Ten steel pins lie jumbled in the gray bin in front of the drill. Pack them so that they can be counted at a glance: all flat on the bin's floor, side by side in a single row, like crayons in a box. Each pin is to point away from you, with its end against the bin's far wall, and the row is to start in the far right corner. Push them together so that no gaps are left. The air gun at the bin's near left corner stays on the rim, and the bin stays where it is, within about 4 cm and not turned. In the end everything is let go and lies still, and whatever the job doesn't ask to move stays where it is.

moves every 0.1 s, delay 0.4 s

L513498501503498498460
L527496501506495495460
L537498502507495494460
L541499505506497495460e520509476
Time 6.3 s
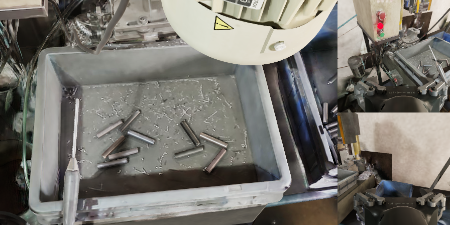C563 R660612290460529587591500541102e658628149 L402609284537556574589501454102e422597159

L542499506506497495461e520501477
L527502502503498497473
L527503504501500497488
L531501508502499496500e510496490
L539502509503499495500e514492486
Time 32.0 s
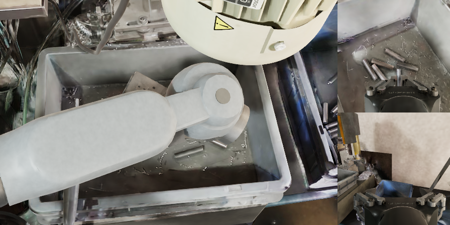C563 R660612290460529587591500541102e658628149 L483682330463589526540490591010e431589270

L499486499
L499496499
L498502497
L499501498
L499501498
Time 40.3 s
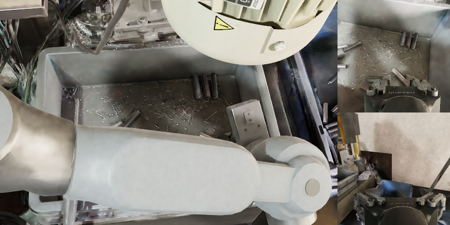C563 R660612290460529587591500541102e658628149 L519680327482583553595500532038e449580282

L499501501500500500462
L499500501500500500473
L499500501500500500489
L500500501500500500490
L500500501500500500490
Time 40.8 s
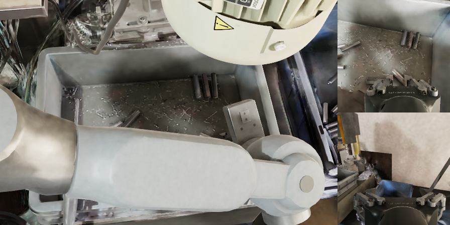C563 R660612290460529587591500541102e658628149 L519682328482583553595500532012e449581283

hold
L500491500
L500483500
L501486501
L501495500e502493499
Le502495500
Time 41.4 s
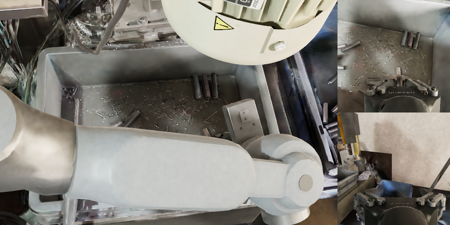C563 R660612290460529587591500541102e658628149 L518682328482583553595500532011e449580282

hold
hold
hold
L497498509500502500490
L494496520500504500490
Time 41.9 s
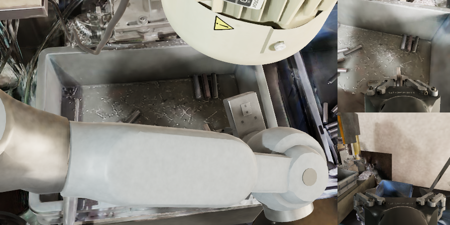C563 R660612290460529587591500541102e658628149 L519678329482583553595500532011e448578281

L489495531501505500490
L488495536501506500490
L488496529500504500490
L489497531501504500490
L490499533501506500490e488510494
L488500530500505500490e488513494
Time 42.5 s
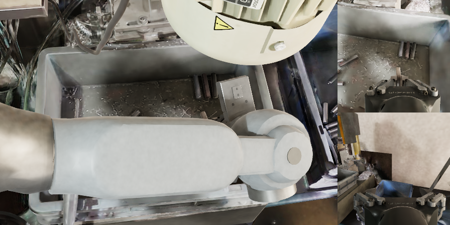C563 R660612290460529587591500541102e658628149 L517677337486583554597500525011e445578279

L491504523500503499490
L494506520501503500490
L494507516
L495506513500501500490
L497504511500502500490
